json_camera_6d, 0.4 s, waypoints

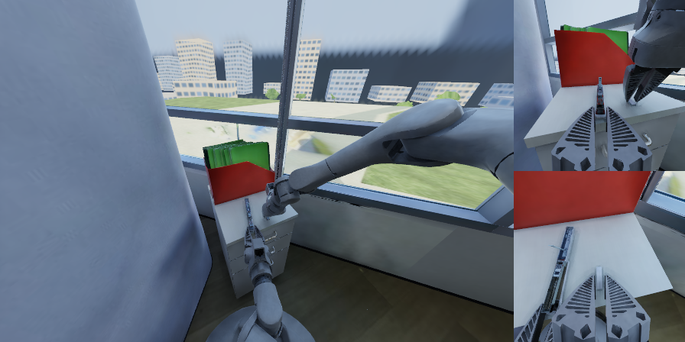R 57 232 777, -12 51 85, 97 -13 21, 22. L -24 282 714, -18 -35 92, 98 -9 16, 26. Base. Camera 637, 1 -84 -54
{"right": {"position": [0.057, 0.232, 0.777], "rotation": [-0.216, -0.853, 0.476, 0.969, -0.125, 0.215], "gripper": 0.022}, "left": {"position": [-0.024, 0.282, 0.714], "rotation": [-0.032, -0.932, -0.362, 0.983, -0.094, 0.155], "gripper": 0.026}, "base": [0.000, 0.000, 0.000]}

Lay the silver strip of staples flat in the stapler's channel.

{"right": {"position": [0.057, 0.236, 0.778], "rotation": [-0.219, -0.852, 0.475, 0.968, -0.128, 0.217], "gripper": 0.023}, "left": {"position": [-0.024, 0.282, 0.713], "rotation": [-0.032, -0.932, -0.361, 0.983, -0.094, 0.155], "gripper": 0.015}, "base": [0.000, 0.000, 0.000]}
